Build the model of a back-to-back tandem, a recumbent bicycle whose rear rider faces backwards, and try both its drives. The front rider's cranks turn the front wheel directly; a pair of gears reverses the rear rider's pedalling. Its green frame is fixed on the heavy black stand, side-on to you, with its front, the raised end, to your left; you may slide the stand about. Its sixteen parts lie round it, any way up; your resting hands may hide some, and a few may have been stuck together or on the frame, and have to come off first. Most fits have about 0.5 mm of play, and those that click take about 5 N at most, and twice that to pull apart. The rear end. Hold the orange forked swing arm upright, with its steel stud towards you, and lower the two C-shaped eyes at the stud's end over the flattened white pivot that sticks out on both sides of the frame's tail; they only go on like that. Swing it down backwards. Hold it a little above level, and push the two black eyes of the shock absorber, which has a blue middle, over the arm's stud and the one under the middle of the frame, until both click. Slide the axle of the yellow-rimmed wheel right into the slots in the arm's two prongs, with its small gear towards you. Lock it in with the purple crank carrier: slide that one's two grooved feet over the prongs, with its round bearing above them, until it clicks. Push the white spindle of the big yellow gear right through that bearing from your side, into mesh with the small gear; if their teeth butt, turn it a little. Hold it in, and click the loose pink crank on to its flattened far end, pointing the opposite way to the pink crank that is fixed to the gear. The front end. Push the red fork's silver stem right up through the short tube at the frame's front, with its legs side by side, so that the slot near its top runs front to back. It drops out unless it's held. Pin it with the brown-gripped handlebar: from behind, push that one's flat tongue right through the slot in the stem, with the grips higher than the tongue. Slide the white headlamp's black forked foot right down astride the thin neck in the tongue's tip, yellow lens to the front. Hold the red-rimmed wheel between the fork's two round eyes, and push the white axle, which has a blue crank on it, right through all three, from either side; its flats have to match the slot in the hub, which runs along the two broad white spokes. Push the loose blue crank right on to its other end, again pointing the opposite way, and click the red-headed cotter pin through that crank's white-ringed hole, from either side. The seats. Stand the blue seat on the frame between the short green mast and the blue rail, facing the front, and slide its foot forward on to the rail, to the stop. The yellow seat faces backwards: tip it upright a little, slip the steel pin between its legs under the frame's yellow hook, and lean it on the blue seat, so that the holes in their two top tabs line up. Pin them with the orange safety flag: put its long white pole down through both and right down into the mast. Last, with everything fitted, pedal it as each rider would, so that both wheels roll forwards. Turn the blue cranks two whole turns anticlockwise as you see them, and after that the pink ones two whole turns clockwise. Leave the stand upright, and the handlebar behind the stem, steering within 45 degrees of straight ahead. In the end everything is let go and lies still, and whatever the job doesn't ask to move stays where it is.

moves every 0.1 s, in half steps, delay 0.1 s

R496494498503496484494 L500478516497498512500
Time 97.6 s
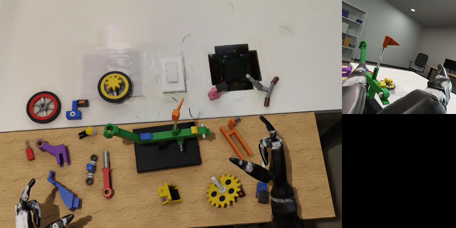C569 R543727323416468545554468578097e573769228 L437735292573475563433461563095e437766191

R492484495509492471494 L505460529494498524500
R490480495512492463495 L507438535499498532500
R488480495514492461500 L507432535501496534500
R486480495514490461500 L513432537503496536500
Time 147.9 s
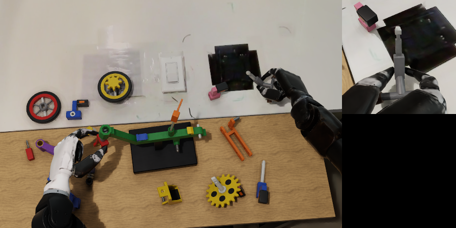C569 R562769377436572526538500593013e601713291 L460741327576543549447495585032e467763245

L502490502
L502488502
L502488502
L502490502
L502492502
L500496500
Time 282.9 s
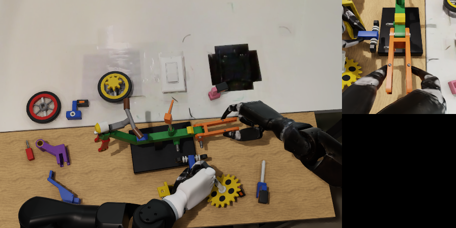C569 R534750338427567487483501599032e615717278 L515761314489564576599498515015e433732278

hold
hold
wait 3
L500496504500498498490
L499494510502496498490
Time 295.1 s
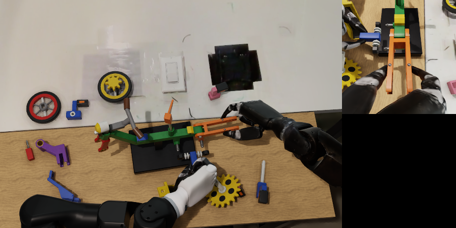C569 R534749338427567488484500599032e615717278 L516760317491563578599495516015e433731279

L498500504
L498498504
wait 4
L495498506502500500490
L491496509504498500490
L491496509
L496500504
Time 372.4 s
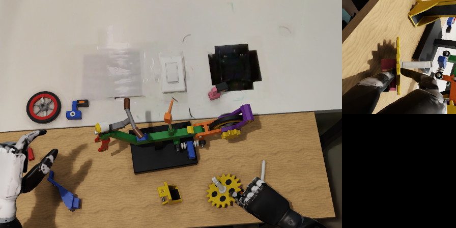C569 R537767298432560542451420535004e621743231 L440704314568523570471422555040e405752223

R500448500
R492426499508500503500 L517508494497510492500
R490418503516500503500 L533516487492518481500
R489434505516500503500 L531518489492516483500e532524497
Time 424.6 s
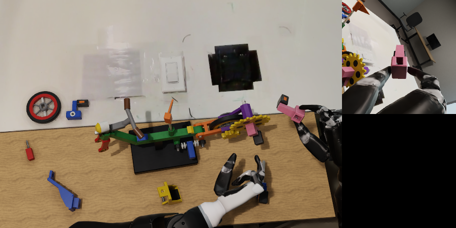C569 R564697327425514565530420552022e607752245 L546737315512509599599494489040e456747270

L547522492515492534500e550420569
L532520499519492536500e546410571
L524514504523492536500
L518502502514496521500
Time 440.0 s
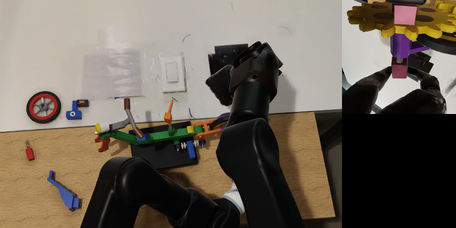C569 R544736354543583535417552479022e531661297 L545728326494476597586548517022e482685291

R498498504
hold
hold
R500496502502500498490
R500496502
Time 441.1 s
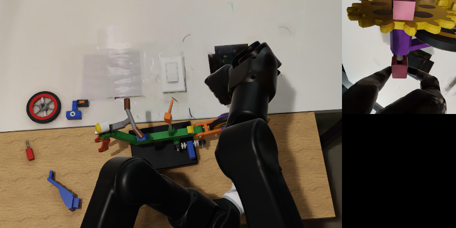C569 R543735354543582537418553479022e531660296 L545728326494476597586548517022e482685291

R505498490
R503498488
R501498492
hold
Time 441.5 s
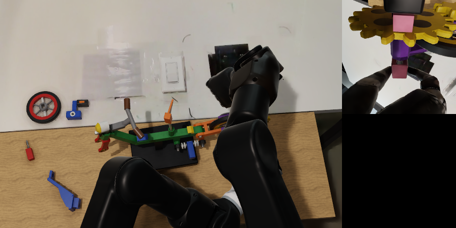C569 R544735352543582537417552480022e530659296 L545728326494476597586548517022e482685291

hold
hold
R496500498 L500500502
R492500497 L499500506
R495500489 L500500504
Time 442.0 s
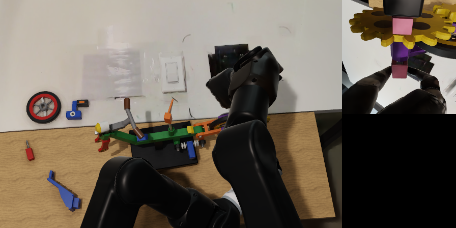C569 R544735352544582537418553480022e529659295 L545728326494475597586548517021e482685291

R498500484
R499500486
R501500486
R502500482
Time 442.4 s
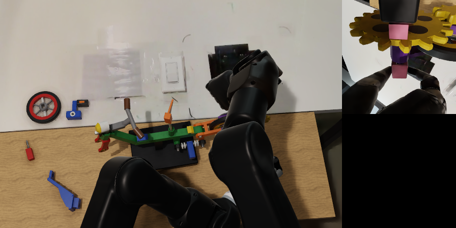C569 R544735352544581539418554481022e528658294 L545728326495475597586548517021e483685291

R500500482
R502500478
R502502474 L498500504
R502502474494502499490 L498502504
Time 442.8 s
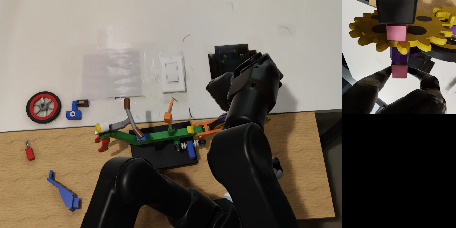C569 R544735351543580541418554482022e527656293 L546728325495475597586548516021e483685291

R502502476492502499490e504488496 L498500504
R502502478492502499490e506490499 L497500506
R502502478490504501490 L497500506
R502504478490504501490 L497500506
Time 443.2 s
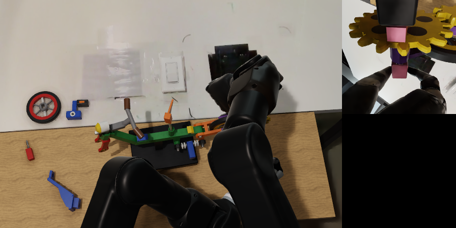C569 R544735351544580542418554482022e528655293 L546728325495475597586548516020e483685291

R502504478490504501490 L497500506
R502504478490502501490 L497500506
R504504478490502499490 L497500506
R502504478490502499490 L497500506
R502504478492502501490 L497500506
R502504478492504501490 L497500506
R502504478490504501490 L497500506
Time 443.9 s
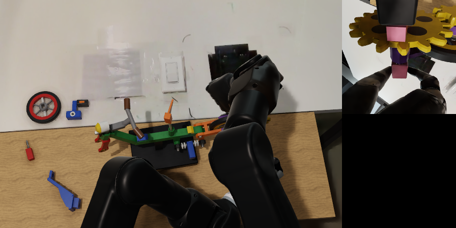C569 R544735351544580542418554482022e528655293 L546728325495475597586548516020e483685291

R504504478490502499490 L497500506
R502504478490502499490 L499500506
R502502482494502501490 L497498506
R499500486496500502490 L497500506
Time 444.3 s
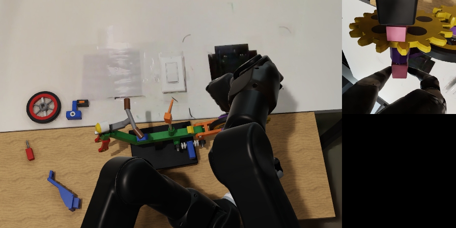C569 R544735351544580542418554482022e528655293 L546728325495475597586548516020e483685291

R500500484494500501490 L497500506
R500500480492502501490 L497500506
R500500480492502497490 L497500506
R498502482492502495490 L497500506
R500504482492502495490 L497500506
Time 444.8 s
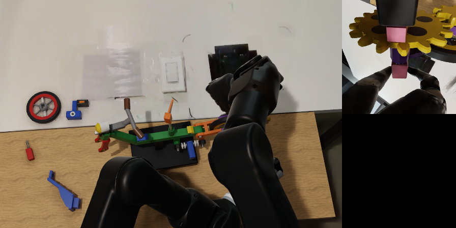C569 R544735351544579542418555482022e527655293 L546728325495475597586548516020e483685291

R502504482492502499490 L497500506
R502504482492502503490 L499498506
R502504482491502507490 L499498506
R502504482491502509490 L499500506
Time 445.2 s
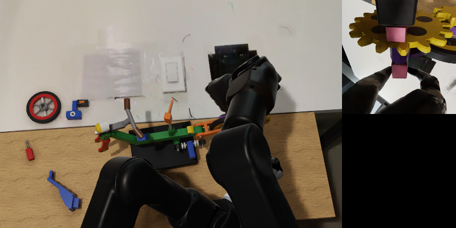C569 R544735351545579542419556482022e527655293 L546728325495475597586548516020e483685291

R500504480489500509490 L497500506
R502502482489500509490 L498500504
R502502482491500509490 L497500506
R500502482491502505490 L497500506
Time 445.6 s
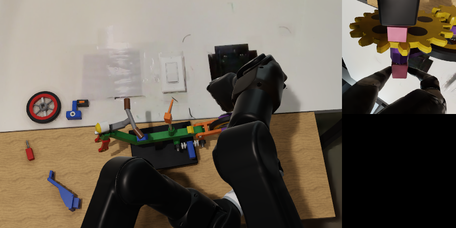C569 R544735351540582542416551481022e529655293 L546728325496475597586548516020e483685290

R498502482492502499490 L497500506
R498502482492502495490 L497500506
R500500482495502493490 L497500506
R502502476494502495490 L497500506
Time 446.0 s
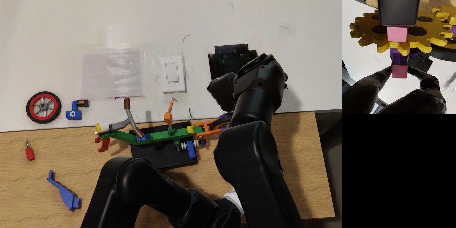C569 R544735351541581541416551481022e529655293 L546728325496475597586548516020e483685290

R503502470492502497490 L497500506
R503502470492502499490 L497500506
R503504470490502501490 L497500506
R503504472490504501490 L497500506
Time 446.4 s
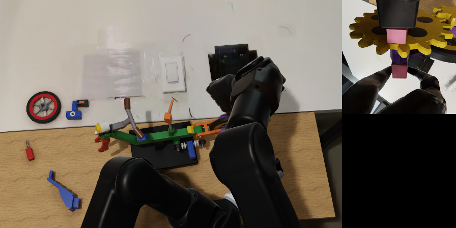C569 R544735350542580544417553482022e528654293 L546728325496475597586548516020e483685290

R503502472490504501490 L497500506
R503502472488504501490 L497500506
R503504472488504501490 L497500506
R503504472488504501490 L497500506
R503504472488502501490 L497500506
R503504472488502501490 L497500506
R503504472490502501490 L497500506
R503504472488502501490 L497500508
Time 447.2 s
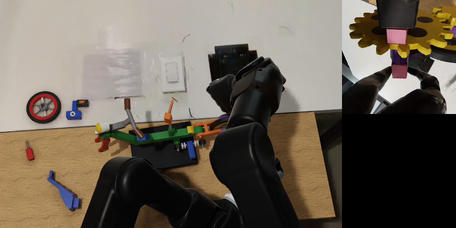C569 R544735350542580544417553482022e528654293 L546728325496475597586548516020e483685290

R503504472488504501490 L497500508
R503504472488504499490 L497500506
R503504472488504501490 L497500506
R502502480492502501490 L497500508
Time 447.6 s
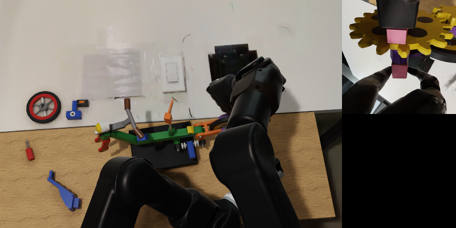C569 R544735350542580544417553482022e528654293 L546728325496475597586548516020e483685290

R499500488496502502490 L497500508
R498500484492502503490 L497500506
R498500482487502505490 L497500506
R498500480490502501490 L497500506
R498502480492502495490 L497500506
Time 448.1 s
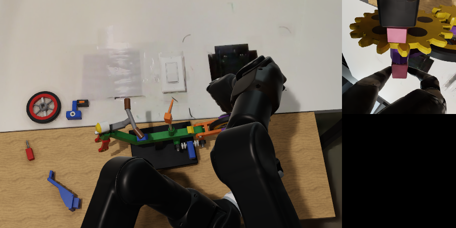C569 R544734350541581542417552482022e528654293 L546728325496475597586548516020e483685290

R498504482493502493490 L497500506
R500506482492502495490 L497500506
R500504482492502501490 L497500506
R502506482491502505490 L499500506
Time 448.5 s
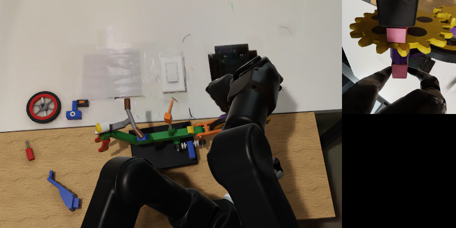C569 R544734350544579543418555482022e528655293 L546728325496475597586548516019e483685290

R502504482491500509490 L499500506
R500504482491500511490 L497500506
R500504482489502511490 L497500506
R502504482489502511490 L497500506
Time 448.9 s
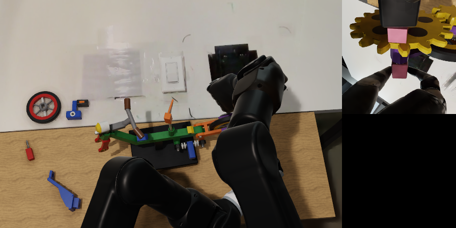C569 R544734350539582542416550481022e529654293 L546728325496475597586548516019e483685290

R502502482491502505490 L497500506
R498500482492500501490 L497502506
R498500482492500497490 L497502506
R500500482495502493490 L497502506
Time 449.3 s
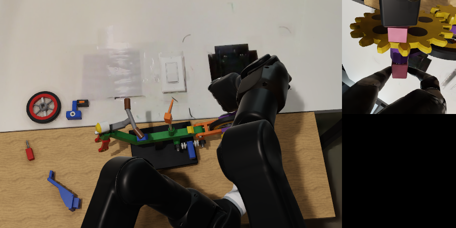C569 R544734350538583541415549481022e530654294 L546727325496475597586548516019e483685290

R500502476495502493490 L497502506
R501504470492500497490 L497500506
R501504472492500499490 L497500506
R503502472490502499490 L497500506
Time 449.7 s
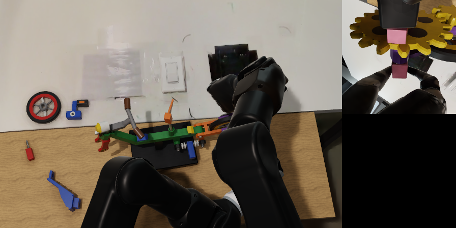C569 R544734350540581544416552481022e529654293 L546728325496475597586548516019e483685290

R501502472490504501490 L497500506
R503502472490504501490 L497500506
R501502472490502501490 L497500506
R500504474488502501490 L497500506
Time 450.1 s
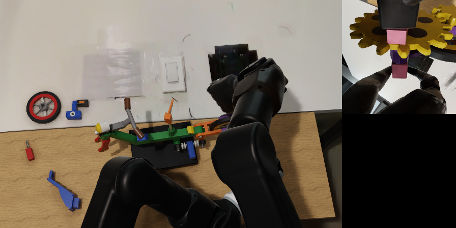C569 R544734350540580544416552482022e529654293 L546728325496475597586548516019e483685290

R500504474488502501490 L497500506
R503504472488502501490 L497500508
R502504474490502501490 L497500508
R500504474490502501490 L497500506
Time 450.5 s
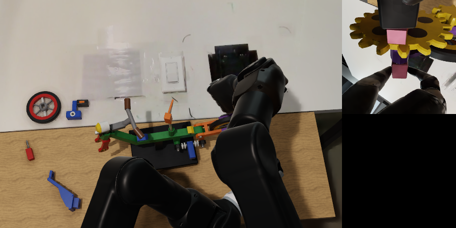C569 R544734350540580544416552482022e529654293 L546728325496475597586548516019e483685290

R500504474490502501490 L497500506
R500502474490502501490 L497500506
R502504474488502501490 L497500508
R500504474488502501490 L497500508
R500502480492502501490 L497500506
R499500488496502502490 L497500506
R498500484492502503490 L497500508
R498498480489502505490 L497500506
R496500480490502501490 L497500506
R496502480490500497490 L497500508
R498504482490500495490 L497502506
R498506482492502495490 L497502506
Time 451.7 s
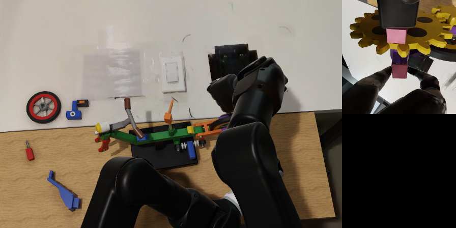C569 R544734350541581543417552482022e529654293 L546727325495475597586548516019e483684290

R500506480492502499490 L499502506
R500506482491502505490 L499500506
R502504482491500509490 L499500506
R500504480489500511490 L499500506
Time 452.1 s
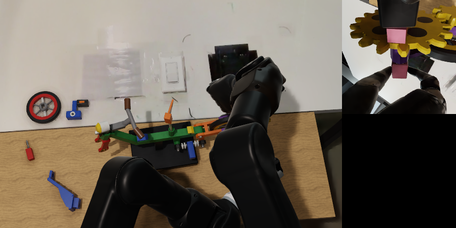C569 R544734350541580543417553482022e528654293 L546728325496475597586548516019e483685290

R500504482489502511490 L497500506
R502504482491502509490 L497502506
R502502482491500505490 L497502506
R498500482492500503490 L495502506
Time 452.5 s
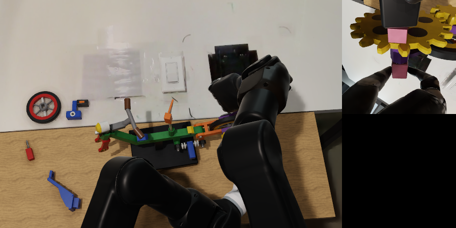C569 R544734350537583542414548481022e531654294 L546727325496475597586548516018e483685290

R496500482492500499490 L495502506
R496500480492500495490 L495502506
R498502476492502495490 L495502506
R501504472492502497490 L495502506
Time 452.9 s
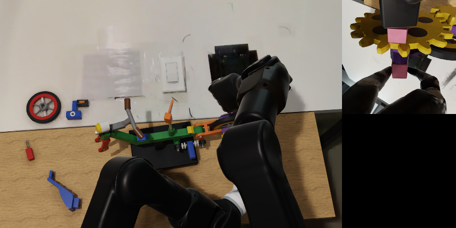C569 R544734350538582542415549481022e530654293 L546727325496475597586548516018e483685290

R501502472492500499490 L497502506
R501502472492502499490 L497502508
R501502472490502501490 L497502506
R500502474490502501490 L497500506
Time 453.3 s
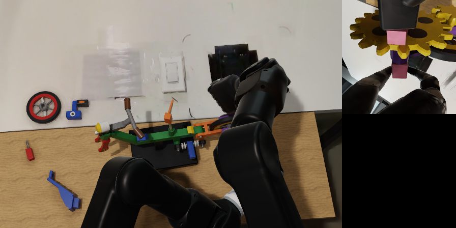C569 R544734350539581544416550482022e529653293 L546728325496475597586548516018e483685290

R500502474488502501490 L497500508
R501504472488502501490 L497502506
R501502472488502501490 L497502506
R500502474490502501490 L497500506
R500502474490502501490 L497500506
R500502474488502501490 L497502506
R501504472488502501490 L497502508
R501504472490502501490 L497500506
R500502474490502501490 L497502506
R503504472488502501490 L497500508
R505506470488502501490 L497500508
